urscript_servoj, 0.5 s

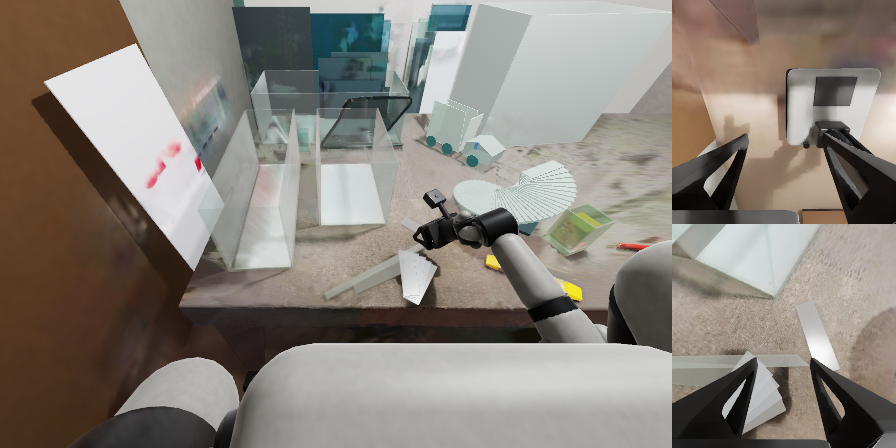R joints 3 31 -5 -118 6 58 -29, 556 -198 79, 56 32 -77, 50 -87 0, 63. L joints 57 29 10 -124 10 58 -4, 138 257 -175, 9 0 -100, 0 -100 0, 89. Torso joints 678. Base. Camera 62 60 630, 70 0 -72, 0 -100 0
servoj([0.0481, 0.5410, -0.0881, -2.0615, 0.1002, 1.0197, -0.4978]) # right
rq_move(76) # right
servoj([0.9906, 0.4989, 0.1786, -2.1639, 0.1763, 1.0071, -0.0685]) # left
rq_move(2) # left
set_torso([0.678])
set_base([0.000, 0.000, 0.0000])

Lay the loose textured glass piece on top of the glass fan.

servoj([-0.2948, 0.4997, -0.2300, -1.4262, -0.0689, 0.6287, -0.8303]) # right
rq_move(72) # right
rq_move(1) # left
set_base([0.000, 0.000, -0.0001])
